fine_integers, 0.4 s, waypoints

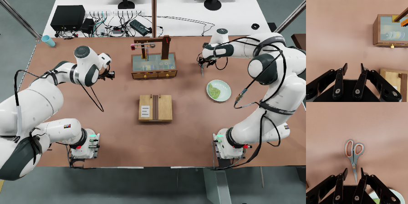R 609 -429 52, -2 -2 -100, -17 -98 3, 50. L 386 333 219, 21 1 -98, 7 -100 0, 50. Camera -110 8 1027, 37 1 -93, 0 -100 -1
60860,-42886,5204,31042,-2695,-227,5008,38594,33326,21884,-31149,-1087,-3381,5032

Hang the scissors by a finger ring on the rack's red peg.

62390,-42661,2461,31218,-2989,-59,4984,38633,33232,21900,-31127,-1151,-3273,5011
